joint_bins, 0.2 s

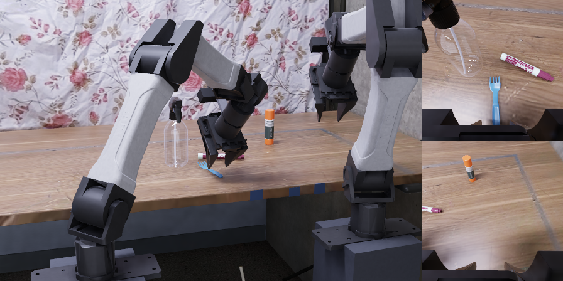R joints -15 67 55 -35 -1 -2, 295 -329 149, 67 -17 -72, -23 -97 1, 44. L joints -50 128 99 -35 -38 -50, 381 -84 32, 70 13 -70, 17 -99 -2, 46. Camera -797 310 430, 92 -29 -26, -30 -95 0

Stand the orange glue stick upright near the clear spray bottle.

132 135 119 166 133 134 193 133 112 114 135 137 141 155
